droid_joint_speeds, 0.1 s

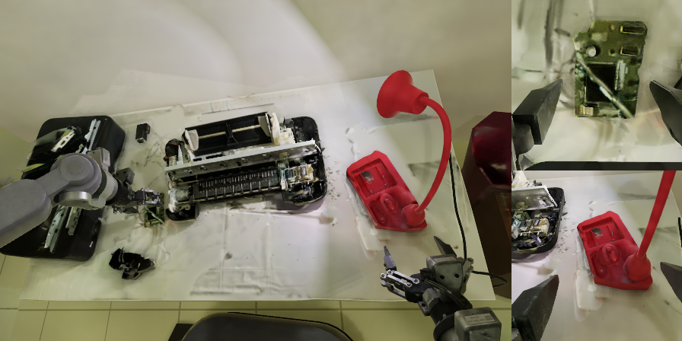R joints -122 48 43 114 35 1 -3, 298 -336 176, 79 21 -58, 27 -96 1, 88. L joints 34 -39 31 -87 -114 34 -54, 387 318 26, 9 3 -100, 28 -96 0, 77. Camera 146 -221 857, 39 26 -89, 11 -97 -23

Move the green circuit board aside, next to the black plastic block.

[0.00, 0.00, 0.00, 0.00, 0.00, 0.00, 0.00, 0.00, -0.24, 0.00, 0.39, 0.12, -0.05, -0.12, 0.17, 0.14]
